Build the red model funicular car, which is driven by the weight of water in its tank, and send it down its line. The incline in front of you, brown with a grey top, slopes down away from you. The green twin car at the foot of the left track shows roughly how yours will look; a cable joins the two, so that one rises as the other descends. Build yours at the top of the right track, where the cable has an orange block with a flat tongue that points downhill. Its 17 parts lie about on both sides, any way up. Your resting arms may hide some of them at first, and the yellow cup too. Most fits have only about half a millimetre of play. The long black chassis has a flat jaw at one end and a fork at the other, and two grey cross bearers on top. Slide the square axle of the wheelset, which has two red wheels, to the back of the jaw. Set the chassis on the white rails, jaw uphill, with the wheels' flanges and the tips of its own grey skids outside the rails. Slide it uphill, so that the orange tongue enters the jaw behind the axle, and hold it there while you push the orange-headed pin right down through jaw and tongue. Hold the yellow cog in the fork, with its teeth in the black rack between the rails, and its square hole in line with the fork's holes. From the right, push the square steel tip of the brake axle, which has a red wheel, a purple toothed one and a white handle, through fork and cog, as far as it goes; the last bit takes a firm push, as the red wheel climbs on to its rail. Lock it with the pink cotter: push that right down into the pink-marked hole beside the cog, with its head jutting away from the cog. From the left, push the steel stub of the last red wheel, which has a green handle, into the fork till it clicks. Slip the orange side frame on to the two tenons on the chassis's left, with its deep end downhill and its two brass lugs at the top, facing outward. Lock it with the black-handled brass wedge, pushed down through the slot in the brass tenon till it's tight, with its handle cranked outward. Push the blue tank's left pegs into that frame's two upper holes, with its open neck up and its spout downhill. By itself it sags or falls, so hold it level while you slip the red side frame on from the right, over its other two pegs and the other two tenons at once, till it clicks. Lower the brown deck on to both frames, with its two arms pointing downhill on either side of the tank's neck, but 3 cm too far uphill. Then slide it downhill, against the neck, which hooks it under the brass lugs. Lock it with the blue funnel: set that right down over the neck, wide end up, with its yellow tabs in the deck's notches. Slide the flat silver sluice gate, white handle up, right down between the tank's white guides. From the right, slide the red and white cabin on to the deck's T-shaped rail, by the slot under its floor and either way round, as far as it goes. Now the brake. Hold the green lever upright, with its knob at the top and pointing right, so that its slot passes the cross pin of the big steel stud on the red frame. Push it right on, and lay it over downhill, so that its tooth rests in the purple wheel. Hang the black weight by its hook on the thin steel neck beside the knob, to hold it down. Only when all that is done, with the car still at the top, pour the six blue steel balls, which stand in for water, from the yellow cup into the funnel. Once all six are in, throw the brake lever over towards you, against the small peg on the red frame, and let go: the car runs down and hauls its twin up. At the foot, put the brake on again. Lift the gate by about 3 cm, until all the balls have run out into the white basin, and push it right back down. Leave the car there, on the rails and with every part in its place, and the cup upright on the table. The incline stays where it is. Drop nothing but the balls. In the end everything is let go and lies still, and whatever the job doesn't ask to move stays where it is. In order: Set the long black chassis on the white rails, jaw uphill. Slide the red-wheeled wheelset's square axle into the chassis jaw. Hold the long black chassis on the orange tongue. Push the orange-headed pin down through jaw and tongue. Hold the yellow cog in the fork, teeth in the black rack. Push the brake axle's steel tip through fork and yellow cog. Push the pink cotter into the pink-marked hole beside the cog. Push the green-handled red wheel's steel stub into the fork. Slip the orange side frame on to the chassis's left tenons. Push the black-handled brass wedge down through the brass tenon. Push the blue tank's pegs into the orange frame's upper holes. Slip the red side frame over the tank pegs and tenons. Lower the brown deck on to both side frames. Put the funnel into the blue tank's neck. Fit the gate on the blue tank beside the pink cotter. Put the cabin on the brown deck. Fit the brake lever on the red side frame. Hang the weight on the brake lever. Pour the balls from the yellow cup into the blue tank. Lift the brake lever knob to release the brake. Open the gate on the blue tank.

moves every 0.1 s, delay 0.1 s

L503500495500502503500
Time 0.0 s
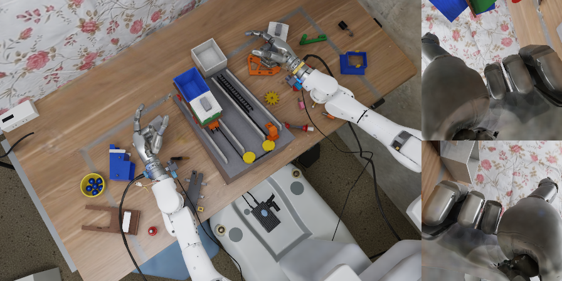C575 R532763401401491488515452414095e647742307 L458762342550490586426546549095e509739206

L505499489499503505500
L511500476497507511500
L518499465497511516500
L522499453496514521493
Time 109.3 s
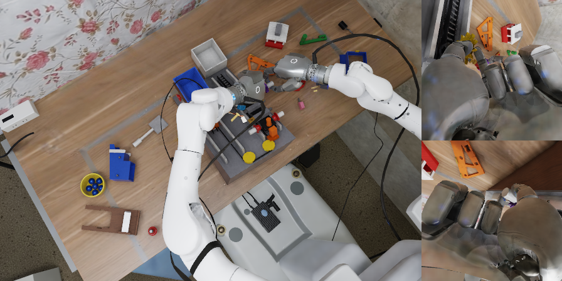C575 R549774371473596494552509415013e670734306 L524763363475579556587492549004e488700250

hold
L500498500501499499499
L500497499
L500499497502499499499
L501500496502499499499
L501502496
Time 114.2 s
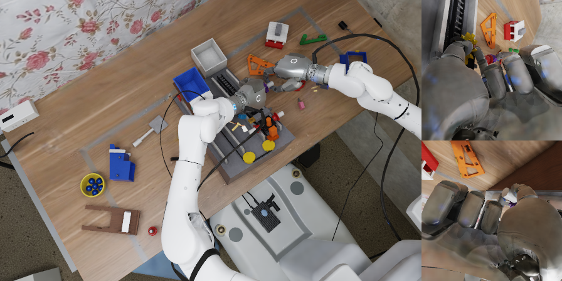C575 R549774371473596494552509415013e670734306 L526768360476578558586490549004e487704245

L500500500
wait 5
L500502499
L501504499
L501504499
L501503499
L501502499
L501502499
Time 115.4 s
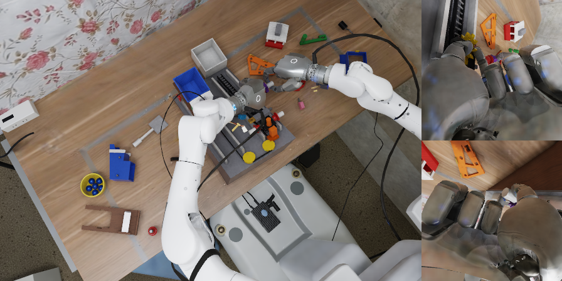C575 R549774371473596494552509415013e670734306 L526769360476577559586489549004e487704245

L501502499
L501502499
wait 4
R497500499
R495500497
R495500497
R494499496500500501490
R494499496
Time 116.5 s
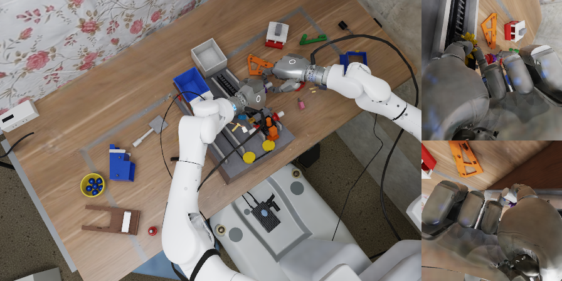C575 R548774371473596494552509415013e669734306 L526769360476577559586490549004e487705245

R494499497
R497499499
hold
hold
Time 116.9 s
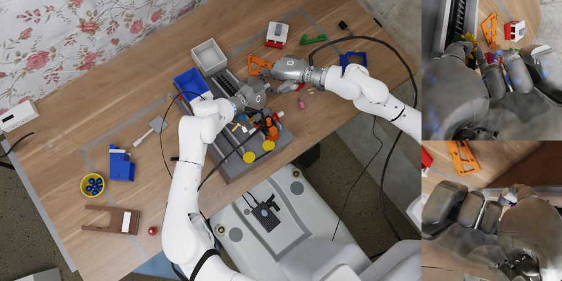C575 R546774370472596494552510415013e668735306 L526769360476577559586490549004e487705245

hold
R497500498
R495500496500501501490
R493500495
R493500495
R493500495
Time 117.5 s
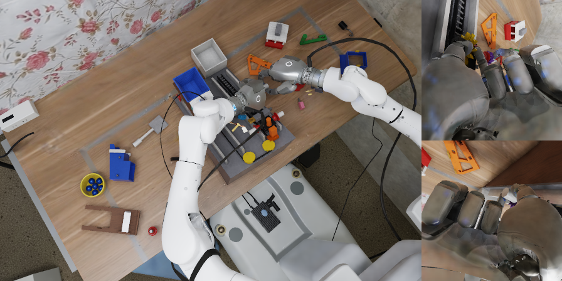C575 R545774369471596494551510415013e667736306 L526769360476577559586490549004e487705245

R491500494
R492499493
R494499493
R497499496
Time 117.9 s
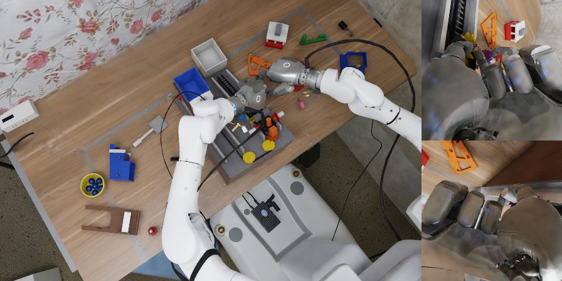C575 R543774368471596494550510414012e666737305 L526769360476577558586489549004e487705245

R497499496
R498499496
R498499496
R498499497
R498499497
R498500497
R498500497
R498500497
R498500497
R498500497
R498500497
R498500497
R498500497
R498500497
R498500497500502499491
R497500496501504499491
R495500494
R494500493
